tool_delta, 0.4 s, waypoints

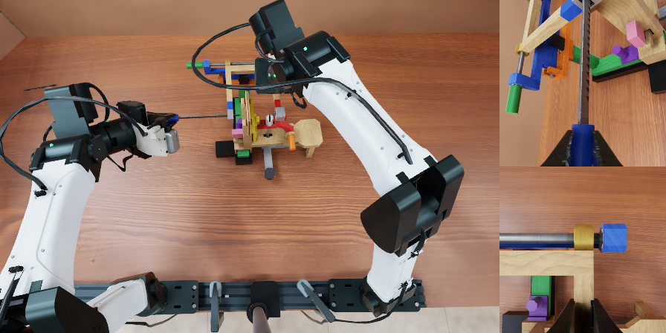R 55 583 393, -7 88 48, 100 4 7, 12. L -166 575 292, 64 54 55, 3 70 -71, 13. Camera 787, 0 95 31, 100 0 0

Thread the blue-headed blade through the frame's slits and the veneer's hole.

R500502500500500500488 L507500507499500499487
